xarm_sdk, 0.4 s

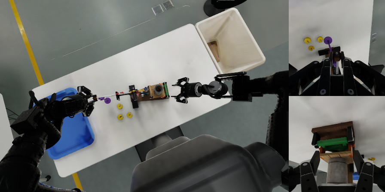R 301 -153 91, 28 54 -80, -91 42 -3, 62. L 382 253 244, 19 -30 -94, 95 -20 25, 22. Camera 235 51 926, 11 -4 -99, -33 -94 0
right.set_servo_cartesian([300.9, -153.4, 90.8, -177.8, 37.2, -113.3])
right.set_gripper_position(597)
left.set_servo_cartesian([382.2, 253.1, 244.4, 164.9, 14.1, 74.5])
left.set_gripper_position(212)

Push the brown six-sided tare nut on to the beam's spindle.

right.set_servo_cartesian([300.8, -153.4, 90.7, -177.7, 37.2, -113.3])
right.set_gripper_position(602)
left.set_servo_cartesian([380.3, 250.7, 242.3, 164.9, 12.2, 76.9])
left.set_gripper_position(0)
